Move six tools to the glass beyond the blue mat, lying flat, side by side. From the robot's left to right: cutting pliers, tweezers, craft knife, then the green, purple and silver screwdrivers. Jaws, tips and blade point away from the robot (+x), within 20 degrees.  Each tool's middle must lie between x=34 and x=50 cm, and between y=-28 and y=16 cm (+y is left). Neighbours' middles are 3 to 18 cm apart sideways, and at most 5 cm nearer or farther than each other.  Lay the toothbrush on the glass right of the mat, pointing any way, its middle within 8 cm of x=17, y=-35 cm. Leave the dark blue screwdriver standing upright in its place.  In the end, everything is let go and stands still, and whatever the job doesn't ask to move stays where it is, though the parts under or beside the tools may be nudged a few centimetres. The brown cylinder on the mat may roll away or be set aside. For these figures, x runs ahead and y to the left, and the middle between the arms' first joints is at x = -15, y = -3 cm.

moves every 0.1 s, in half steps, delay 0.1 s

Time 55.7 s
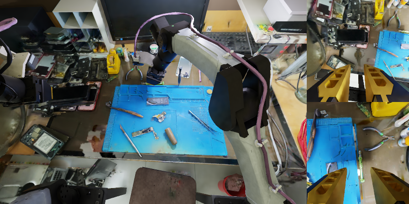C561 R498626349456590507509497600047 L424589303497591542599498513025

R462486544526492505500
R462468540526498507500
R462452538528498509500
R468442536525498511500
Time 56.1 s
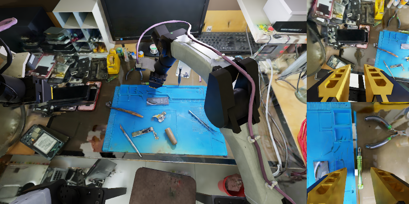C561 R497631349459591506506496600047 L424589303497591542599498513025

R472442541525500513500
R476442541525500513500
R476442541525500513500
R476442541523500513500
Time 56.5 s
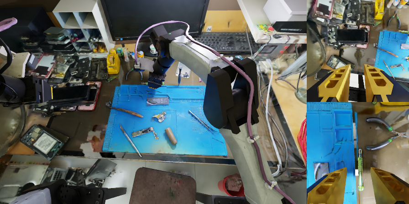C561 R497631350459591507506495600047 L424589303497591541599498513025

R476442539523500513500
R476442539523500513500
R476442539523500513500
R476442539523500513500
R476442539523500513500
R476444537521500513500
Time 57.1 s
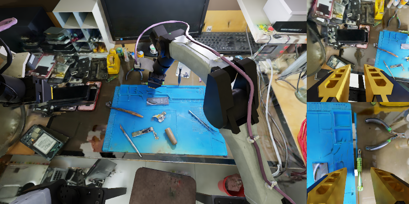C561 R496631351458590508506494600047 L424589303497591541599498513025

R480448531519500511500
R485458519514500509500
R489468511510500507500
R491468510508500506500
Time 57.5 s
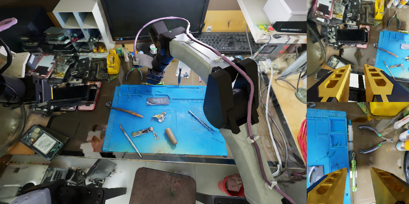C561 R495628353456589513506489599047 L424589303497591541599498513025

R492468508508500506500
R492470508508500504500
R492470508508500504500
R492470508508500504500
R492470508508500504500
R492470508508500504500
R492470506508500504500
R494472506506500504500
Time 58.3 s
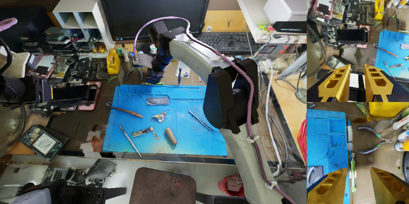C561 R494628354455588514506488599047 L424589303497591541599498513025

R496474504504500504500
R498474504
R498474504
R498476502
